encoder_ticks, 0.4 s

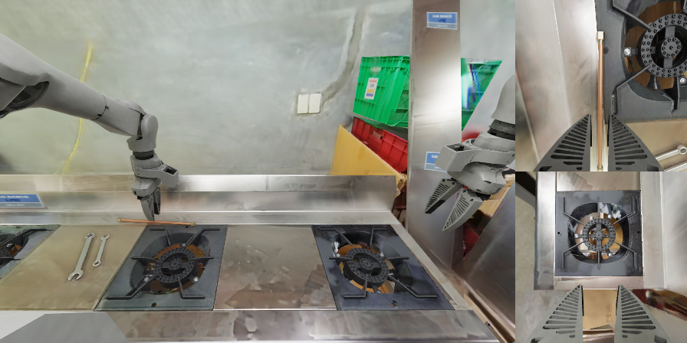R joints 66 -75 -164 -88 22 -1 76, 205 -471 158, 0 14 -99, 100 0 0, 59. L joints -27 34 153 -66 -39 8 -58, 348 399 42, 0 14 -99, -100 7 1, 29. Base. Camera -222 23 553, 86 0 -50, 0 -100 0
2803,1195,185,1043,2299,2038,2917,59,1736,2432,3785,1299,1602,2134,1386,29,0,0,2048

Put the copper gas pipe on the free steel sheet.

2803,1195,185,1043,2299,2038,2917,60,1742,2431,3784,1305,1604,2132,1386,30,0,0,2048
